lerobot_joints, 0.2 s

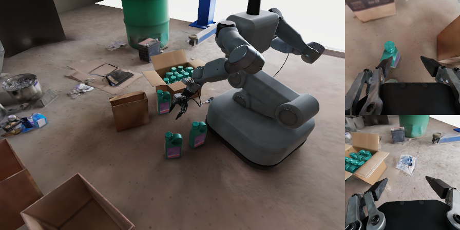R joints -122 70 70 135 27 -29 -29, 297 -337 361, 78 20 -59, 25 -97 -1, 101. L joints 154 -60 -66 -136 -100 -22 -59, 0 569 292, 3 64 -77, 100 -5 0, 74. Camera -709 1080 1105, 60 -43 -68, -58 -81 0
{"right_j1.pos": -121.7, "right_j2.pos": 69.5, "right_j3.pos": 70.1, "right_j4.pos": 134.9, "right_j5.pos": 27.5, "right_j6.pos": -29.0, "right_j7.pos": -29.4, "right_grip.pos": 100, "left_j1.pos": 154.4, "left_j2.pos": -60.0, "left_j3.pos": -65.7, "left_j4.pos": -136.2, "left_j5.pos": -100.1, "left_j6.pos": -21.7, "left_j7.pos": -59.4, "left_grip.pos": 73}

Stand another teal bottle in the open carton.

{"right_j1.pos": -121.7, "right_j2.pos": 69.5, "right_j3.pos": 70.1, "right_j4.pos": 134.9, "right_j5.pos": 27.5, "right_j6.pos": -29.0, "right_j7.pos": -29.4, "right_grip.pos": 100, "left_j1.pos": 151.8, "left_j2.pos": -63.8, "left_j3.pos": -69.8, "left_j4.pos": -130.0, "left_j5.pos": -105.8, "left_j6.pos": -20.3, "left_j7.pos": -59.5, "left_grip.pos": 75}
